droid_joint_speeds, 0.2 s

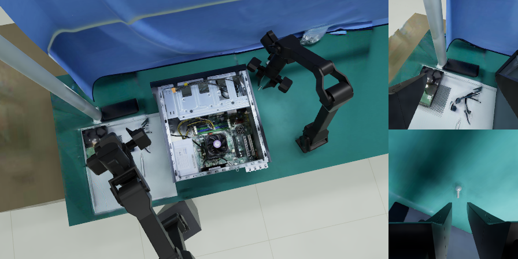R joints -5 110 72 -63 -18 60, 298 -281 32, -17 33 -93, -92 -40 2, 18. L joints -1 71 74 -43 0 0, 357 309 278, 77 0 -64, 0 -100 0, 86. Camera 134 168 1140, 13 -10 -99, -52 -85 1

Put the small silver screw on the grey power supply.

[0.01, 0.01, -0.07, 0.08, 0.00, 0.03, 0.75, 0.00, 0.00, 0.00, 0.00, 0.00, 0.00, 0.00]
